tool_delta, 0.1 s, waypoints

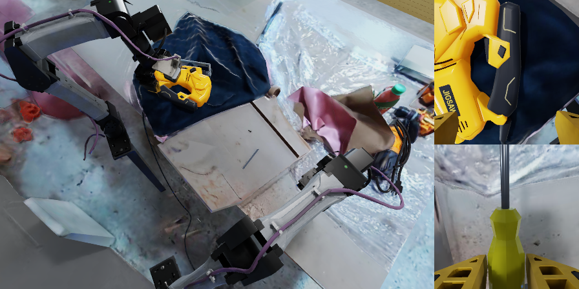R 281 654 163, 13 99 9, 54 1 -84, 26. L -183 555 528, 24 97 7, -40 17 -90, 72. Camera 776, 0 89 45, 100 0 0

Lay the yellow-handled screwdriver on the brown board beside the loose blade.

R483477502500500501490 L500499500500501499500
